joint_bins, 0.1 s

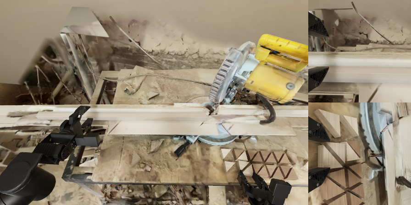R joints 11 -44 6 -123 -49 39 -15, 485 -246 28, 79 22 -57, 27 -96 0, 53. L joints 60 37 39 -148 -38 36 -23, 354 503 186, 85 33 -40, -36 -18 -92, 61. Camera 131 48 749, 57 29 -77, 45 -89 0

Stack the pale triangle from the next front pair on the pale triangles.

128 128 128 127 128 129 127 82 128 128 128 128 128 128 128 147
